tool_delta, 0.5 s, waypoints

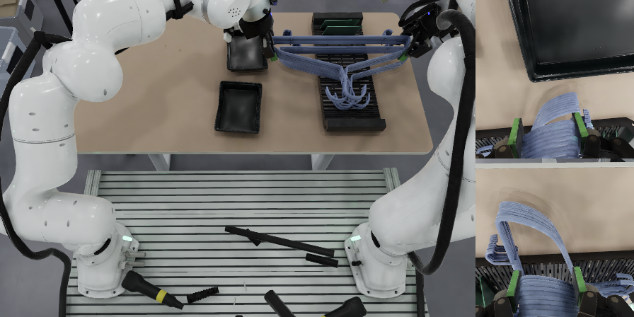R 526 851 776, -37 93 0, 0 0 -100, 57. L 115 852 777, 38 92 -1, 0 1 100, 57. Camera 945, 0 91 42, 100 0 0

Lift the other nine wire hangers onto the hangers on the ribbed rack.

R526487491500500500461 L474515511500501500460
